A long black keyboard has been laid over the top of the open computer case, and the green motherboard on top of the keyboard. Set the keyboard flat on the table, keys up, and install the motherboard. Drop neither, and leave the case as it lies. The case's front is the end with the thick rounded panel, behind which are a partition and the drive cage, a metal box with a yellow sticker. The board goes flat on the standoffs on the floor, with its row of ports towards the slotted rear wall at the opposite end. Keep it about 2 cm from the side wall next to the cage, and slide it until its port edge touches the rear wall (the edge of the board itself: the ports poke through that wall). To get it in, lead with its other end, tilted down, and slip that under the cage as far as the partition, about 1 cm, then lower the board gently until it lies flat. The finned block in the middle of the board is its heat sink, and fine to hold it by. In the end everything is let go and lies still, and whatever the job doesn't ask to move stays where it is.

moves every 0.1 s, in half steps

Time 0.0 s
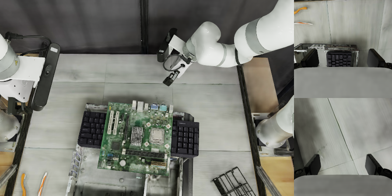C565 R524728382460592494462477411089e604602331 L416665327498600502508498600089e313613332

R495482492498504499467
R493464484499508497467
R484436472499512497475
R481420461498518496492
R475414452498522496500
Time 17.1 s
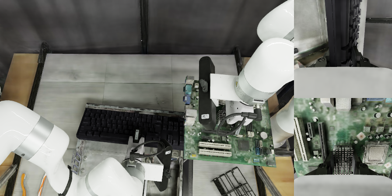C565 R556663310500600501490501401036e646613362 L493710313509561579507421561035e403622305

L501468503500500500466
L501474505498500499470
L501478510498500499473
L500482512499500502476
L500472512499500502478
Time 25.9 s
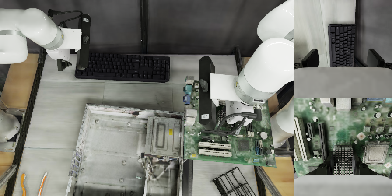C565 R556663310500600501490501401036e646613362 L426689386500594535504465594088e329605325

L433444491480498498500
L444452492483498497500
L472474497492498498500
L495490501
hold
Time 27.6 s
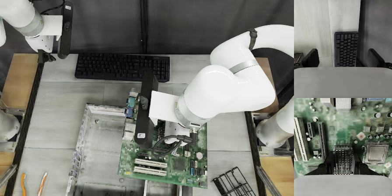C565 R509667298477597500489497401036e626599329 L417681385501596526502474596088e319610324

R348574510506500513490e390504416
R354586523506500513490e388516431
R369594529505502512490e389526448
R384594538506502510490e398534460
R403590545505502508490e409536474
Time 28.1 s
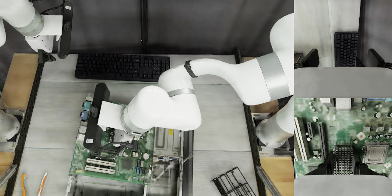C565 R474688303465593503489499401036e600604314 L417681385501596526502474596088e319610324

R424578541503502507490e425534486
R447560531e445528491
R470536519501500503490e468518495
R488514509e489506498
R497502505
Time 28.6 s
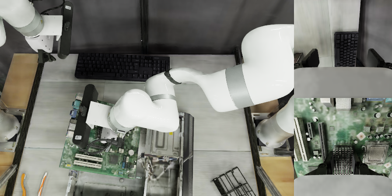C565 R465698308462592504489500401036e589609312 L417681385501596526502474596088e319610324

hold
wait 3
R502534497e491508492
R513608489498500499490e470524473
R534668494e457538456
R542650508505500491490e463536460
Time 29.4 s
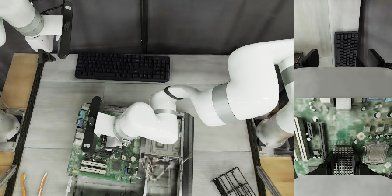C565 R467719307461592503489499401036e585613307 L417681385501596526502474596088e319610324

R526572515506502494490e482518483
R504514505
hold
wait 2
R503500499
R504502500
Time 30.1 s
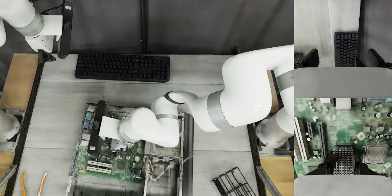C565 R469724308462592505489500401036e583615305 L417681385501596526502474596088e319610324

R504502500
R504502500
R505502499499500497490
R505502499
R501500498
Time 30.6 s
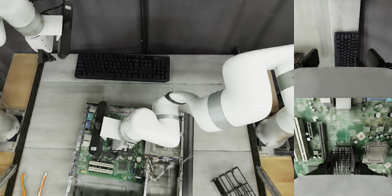C565 R470725308464593504489500401036e583615305 L417681385501596526502474596088e319610324

R503500499
R504502500
R505502499501500498490
R505502499
R504500498499500497490
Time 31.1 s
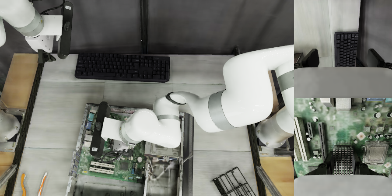C565 R471725308464593505489501401036e583615305 L417681385501596526502474596088e319610324

R504502500
hold
R502500501
R504500500
R507500500
R505498499
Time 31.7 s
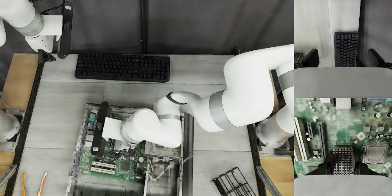C565 R472726308465594505489500401036e584614305 L417681385501596526502474596088e319610324

R505498499
R505500499
R507500500
R500500500
R500500500
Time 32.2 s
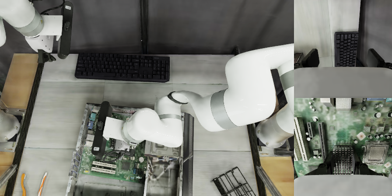C565 R473725308465594504488500401036e584614305 L417681385501596526502474596088e319610324

hold
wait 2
R497510501500500493490
R492518502499500486490
R488522500498500485490
R488520500499500486490
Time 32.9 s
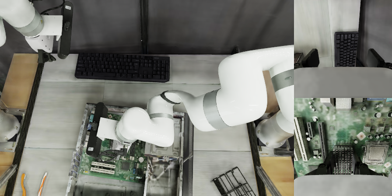C565 R472728308474597504488501401036e580617305 L417681385501596526502474596088e319610324

R491512499499500490490
R491512499498500492490
R493514500499500490490
R493514500499500490490
R491510499499498490490
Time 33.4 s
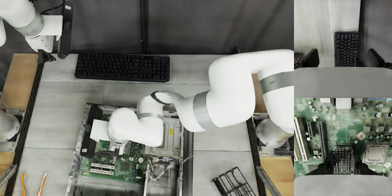C565 R471732308484599502489500401036e575621306 L417681385501596526502474596088e319610324

R492510502499500490490
R493510500500500493490
R494506499
R496506500500500496490
R497508501500500493490
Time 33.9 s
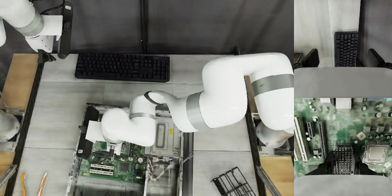C565 R470734308490599502489501401036e572624306 L417681385501596526502474596088e319610324

R496508502499500495490
R496506500499500495490
R497506501
R496504500499500497490
R497504501
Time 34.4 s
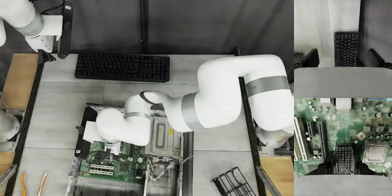C565 R470735308494600501489501401036e570627306 L417681385501596526502474596088e319610324

R497504501499500497490
R498506499500500496490
R497506501
R497504501499500497490
R499504502499500495490
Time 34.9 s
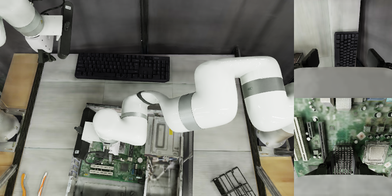C565 R469737308497600501489501401036e568629307 L417681385501596526502474596088e319610324

R497504501
R496506500499500497490
R498506499
R497504501499500497490
hold
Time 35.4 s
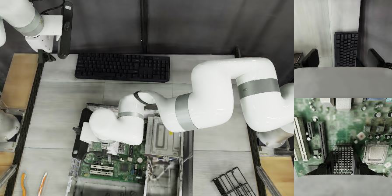C565 R469738308501600500489500401036e566631307 L417681385501596526502474596088e319610324

hold
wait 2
R498500499
R497502501
R495500501
hold
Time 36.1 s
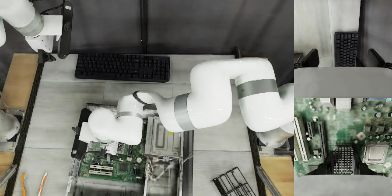C565 R468738308501600500489500401036e566632307 L417681385501596526502474596088e319610324

R496500500
R496500500
hold
R496500502
R495500501
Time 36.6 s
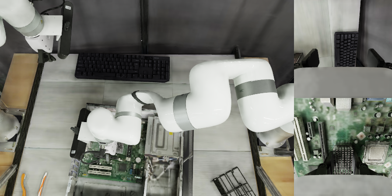C565 R467738309501600500489500401036e565632307 L417681385501596526502474596088e319610324

R496500500
R496500500
R500500500
hold
hold
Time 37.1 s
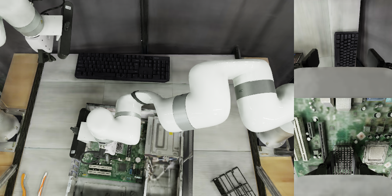C565 R467738309501600500489500401036e565633307 L417681385501596526502474596088e319610324

hold
R500502500
R500504500
hold
R500500500
hold
R502500501
hold
R503500499500500500520
R501500498500500500520
R500500500500500500518
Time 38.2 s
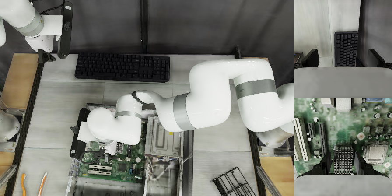C565 R467738309500600500489500401052e565632307 L417681385501596526502474596088e319610324

R502504501500500500506
R503504499
R503502499
hold
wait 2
R500478500
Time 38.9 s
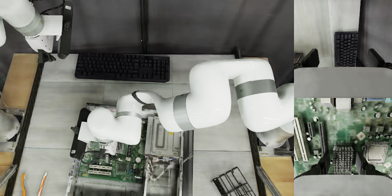C565 R467738309500600500489500401054e565632307 L417681385501596526502474596088e319610324

R500454500
R500416500
R502394501
R521388503
R543396507
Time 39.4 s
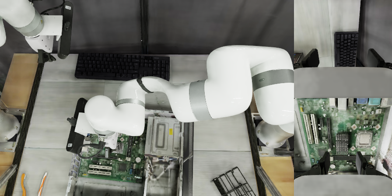C565 R471716309500600500489500401054e574622309 L417681385501596526502474596088e319610324

R567410509
R579420512
R588426513
R588426513
R576434510
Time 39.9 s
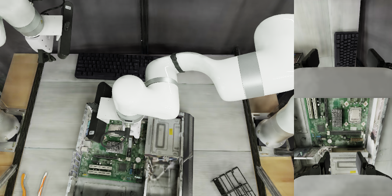C565 R491696312500600501489501401054e594607313 L417681385501596526502474596088e319610324

R565442508
R535470504
R511490502
hold
hold
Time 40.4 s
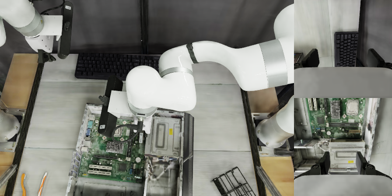C565 R497691313500600500489500401054e602603316 L417681385501596526502474596088e319610324

hold
hold
hold
hold
hold
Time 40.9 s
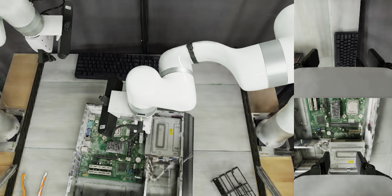C565 R497691313500600500489500401054e602603316 L417681385501596526502474596088e319610324

hold
hold
hold
hold
hold
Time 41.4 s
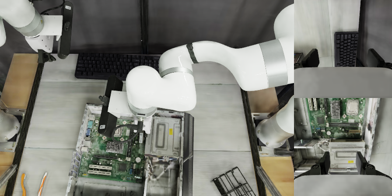C565 R497691313500600500489500401054e602603316 L417681385501596526502474596088e319610324

done
